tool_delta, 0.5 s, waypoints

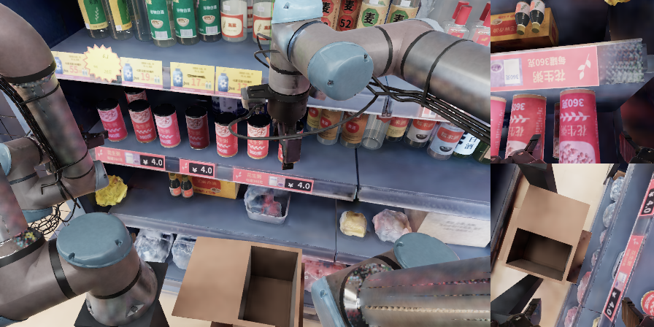R 82 468 544, 1 100 4, -14 -3 99, 88. L -457 592 798, 33 34 88, -94 0 35, 88. Camera 373, 0 67 74, 100 0 0

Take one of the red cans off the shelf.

R536517533505500535500 L500500500
